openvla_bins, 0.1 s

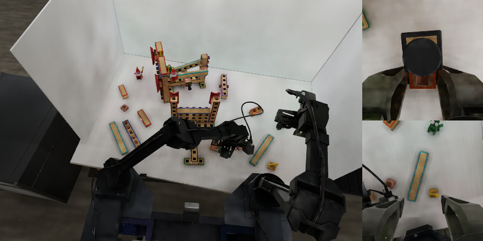R 412 38 838, 7 33 94, 92 35 -19, 55. L 188 136 1053, -27 41 87, 33 -81 49, 31. Camera 996, 1 -50 -87

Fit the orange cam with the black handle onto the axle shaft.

128 128 128 128 128 128 209 128 127 125 128 129 129 0
